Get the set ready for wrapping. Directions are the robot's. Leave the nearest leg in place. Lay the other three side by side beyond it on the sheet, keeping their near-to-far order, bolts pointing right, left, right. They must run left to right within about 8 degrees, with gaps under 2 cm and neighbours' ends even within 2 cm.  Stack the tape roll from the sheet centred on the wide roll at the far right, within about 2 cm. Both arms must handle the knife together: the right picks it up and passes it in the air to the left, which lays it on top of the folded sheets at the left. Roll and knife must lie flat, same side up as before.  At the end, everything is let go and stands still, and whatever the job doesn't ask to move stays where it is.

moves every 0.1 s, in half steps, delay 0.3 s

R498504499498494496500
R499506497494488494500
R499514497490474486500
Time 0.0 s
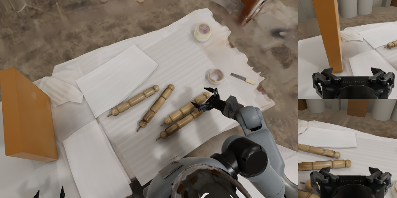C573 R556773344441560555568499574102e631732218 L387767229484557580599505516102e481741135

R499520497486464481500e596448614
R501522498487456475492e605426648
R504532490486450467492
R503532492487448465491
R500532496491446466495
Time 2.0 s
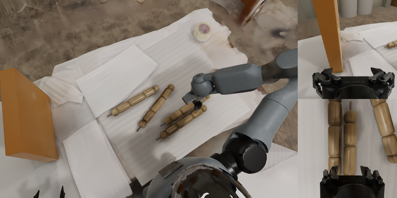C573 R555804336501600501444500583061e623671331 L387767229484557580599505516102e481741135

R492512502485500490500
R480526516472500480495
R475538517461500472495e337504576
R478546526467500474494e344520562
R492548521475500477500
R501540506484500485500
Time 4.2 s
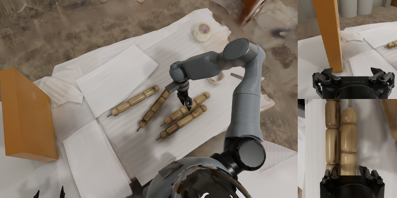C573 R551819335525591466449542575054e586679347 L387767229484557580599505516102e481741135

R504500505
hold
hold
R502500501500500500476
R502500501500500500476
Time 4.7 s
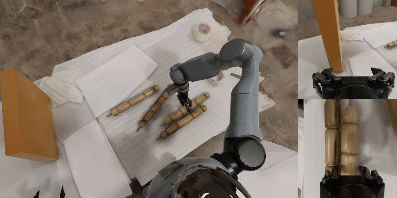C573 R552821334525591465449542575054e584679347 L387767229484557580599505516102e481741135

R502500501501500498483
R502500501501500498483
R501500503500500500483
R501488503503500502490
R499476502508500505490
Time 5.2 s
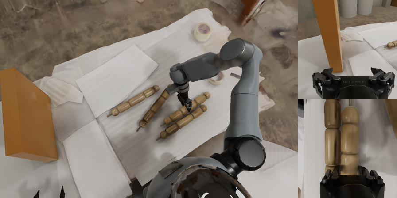C573 R552821334525590466449543575048e585678347 L387767229484557580599505516102e481741135

R496450500514500511490
R494432498519498515490
R492428495518484516490e556428476
R489432491518470516490e539430475
R490454489513452513490
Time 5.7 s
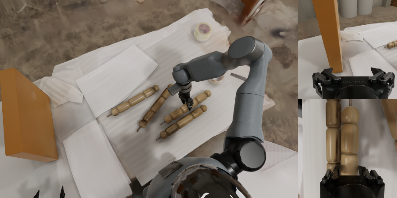C573 R552815336520594474447533578048e590672346 L387767229484557580599505516102e481741135

R489474484508440510490
R489486484505434508490
R488490485504430509490
R490492486502430508490
R491490485500430507490
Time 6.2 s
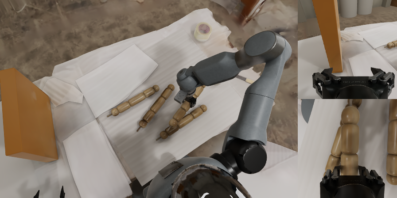C573 R550803335514599493417515554048e596658341 L387767229484557580599505516102e481741135

R489490488502430508490
R490492489499432509490e500482493
R493494486497432508490e504486493
R491494487497432508490
R490494486497432505490
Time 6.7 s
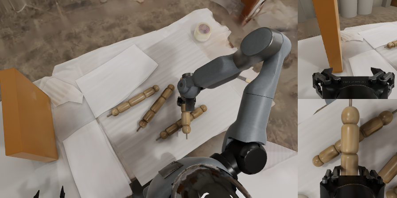C573 R547801333507600502401507492048e591651340 L387767229484557580599505516102e481741135

R490496489497432505490
R489498491498432503490
R491500492500432500490
R489502491500430500490
R489504491498430499490e481500504
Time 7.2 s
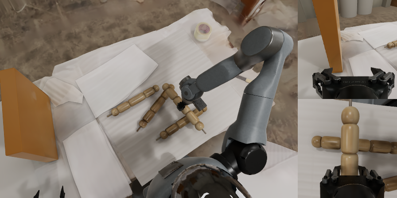C573 R545801331499600502426500433048e589647339 L387767229484557580599505516102e481741135

R490504489499432497490e479500503
R485504490500432500490
R485504490500430500490
R493506488498430499490
R493508488498432499490
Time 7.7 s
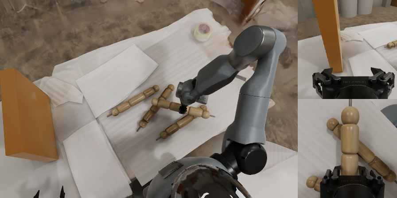C573 R541801330498600501488501401048e581645339 L387767229484557580599505516102e481741135

R494508491501436498490
R493522493501448498490
R495536492498460499490
R499548494498476499490
R501552498500490500490
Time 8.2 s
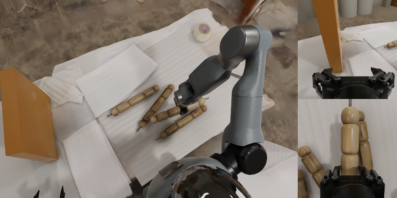C573 R539803329498600500542501409048e571644339 L387767229484557580599505516102e481741135

R499540497
R498528499
R494514501
R494504498
R494500498
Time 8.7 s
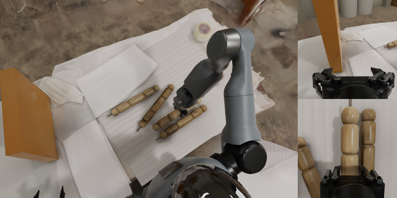C573 R539813328499600499556500417048e563651342 L387767229484557580599505516102e481741135

R494500498
R495500497
R495500497
hold
hold
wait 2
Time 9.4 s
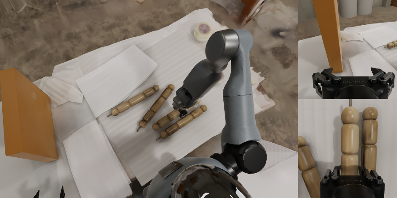C573 R539814328498600500556501417048e562653342 L387767229484557580599505516102e481741135

R498504499
R497510501
R494518501
R493524503
R496524502
R500524504
R500516504
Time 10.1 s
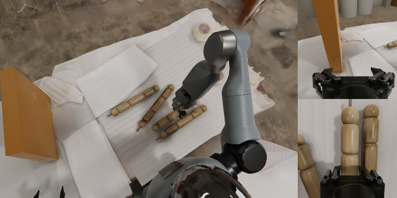C573 R538817327498600499556500417048e561655343 L387767229484557580599505516102e481741135

R500510504
R498504503501500498514
R498502503501500498509
R499502502500500500506
R503502502
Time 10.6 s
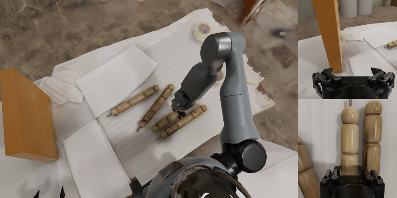C573 R538821328498600499556500417049e560659344 L387767229484557580599505516102e481741135

R503502502
R503502502
R503502502
hold
hold
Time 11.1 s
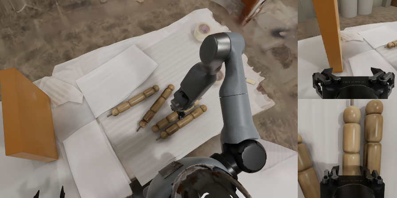C573 R537821328498600499556500417056e559659344 L387767229484557580599505516102e481741135

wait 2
R500488500
R500478500
R494456501
R492438502500498500500
R471438512500490500504
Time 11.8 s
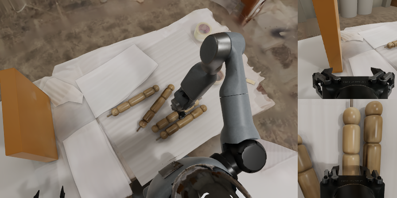C573 R538820328499600499556500417056e559658343 L387767229484557580599505516102e481741135

R454446520500484500500
R419470534502474501511
R397490546503468502509
R397502546502468504512e456518498
R410506540502472501507e471528505
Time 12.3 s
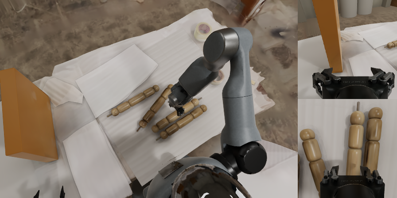C573 R532808330500600498563499423060e558647339 L387767229484557580599505516102e481741135

R435506527500482500507
R451504516501488503500
R479502508e503512507
R491500499e510508506
R497500498
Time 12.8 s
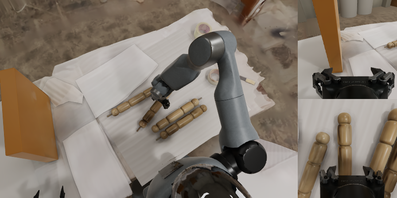C573 R511808340499600499579500439074e549650338 L387767229484557580599505516102e481741135

R497500498
hold
R497500498
hold
hold
hold
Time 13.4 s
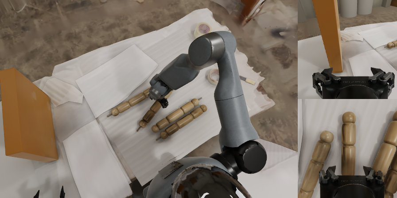C573 R510808340499600499580500441075e549651339 L387767229484557580599505516102e481741135

hold
R498508499
R498516499
R496534500500500500494
R493546500500500500494e506554520
R494550498500500500493e510558521
R496548495
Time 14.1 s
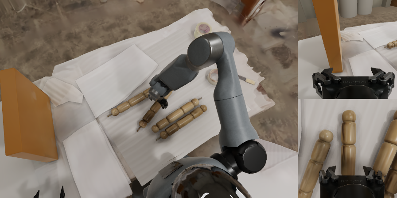C573 R509811340499600499580500440075e548653339 L387767229484557580599505516102e481741135

R498534499
R499520502
R498508503e510516506
Re513510506
hold
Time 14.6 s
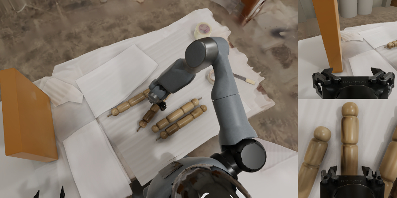C573 R509821340499600499580500440068e548664343 L387767229484557580599505516102e481741135

hold
hold
hold
R500500500500500500462
R500500500500500500462
R500500500500500500473
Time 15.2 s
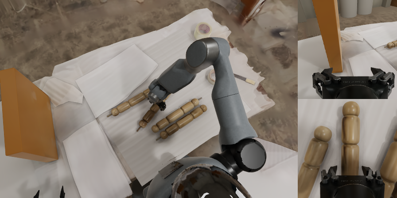C573 R508822340499600499580500441068e550665343 L387767229484557580599505516102e481741135

R500500500500500500483
R500500500500500500483
R500500500500500500483
R500490500
R500480500
R500458500
R502440501500502500490
R518434502500510500490e550452499
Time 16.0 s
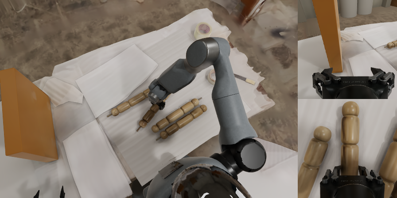C573 R509821340499600499580500440048e551664343 L387767229484557580599505516102e481741135

R535436501500516500490e565454499
R562458497499526502490
R579476496499534502490
R583504496498534499490
R569522496500528500490
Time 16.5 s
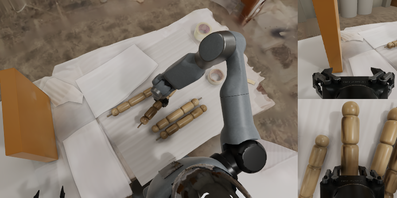C573 R514808341499600499575500433048e560656343 L387767229484557580599505516102e481741135

R543534496500518500490
R528538489497510498490e496524507
R510530495e482516505
R503520502
R499510502
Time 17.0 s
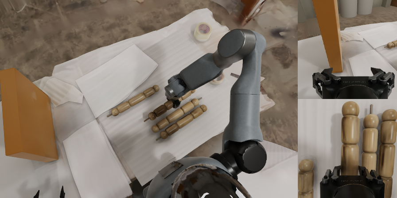C573 R530811340498600499557500418048e575657344 L387767229484557580599505516102e481741135

hold
hold
hold
hold
hold
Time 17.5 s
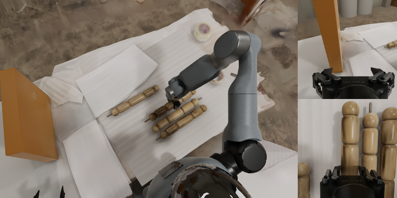C573 R531815340499600499556500417048e572660345 L387767229484557580599505516102e481741135

hold
R500504500
R498508499
R498518499500498500490
R497524498
R497526501
R497524501
R499516502
R500508500
R497504501502498501514
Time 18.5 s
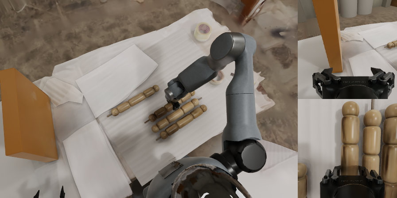C573 R530820340499600499556500417048e570663346 L387767229484557580599505516102e481741135

R497502501502498501508
R499502497500500500506
hold
hold
hold
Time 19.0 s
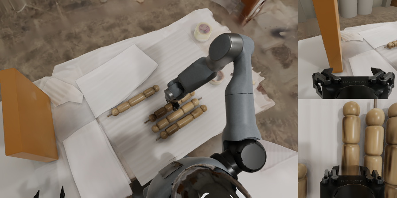C573 R530822340499600500557501418056e570664346 L387767229484557580599505516102e481741135

hold
R500490500
R500478500
R497454501
R496438502
R474438507
R457444511
R422464514502500501506
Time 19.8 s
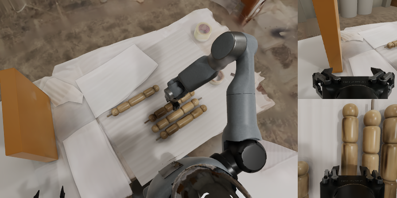C573 R529816340499600499557500418056e570661345 L387767229484557580599505516102e481741135

R401482522502502501506
R385496524502502501509e408508491
R381504526502502501506e400516489
R376506527502502501509
R376508527502504501506
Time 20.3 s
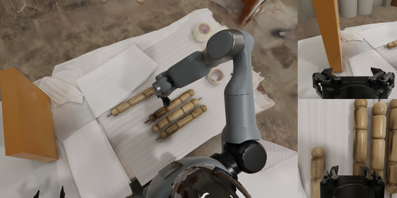C573 R513807342499600499555500417061e563656343 L387767229484557580599505516102e481741135

R391506525502502501507
R405504522
R434502517
R456502512502502501500e486526500
R481502507e501518506
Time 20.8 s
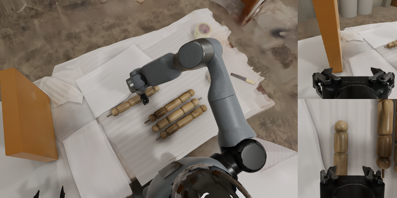C573 R485808347499600499554500416072e542662340 L387767229484557580599505516102e481741135

R493500503
hold
hold
hold
hold
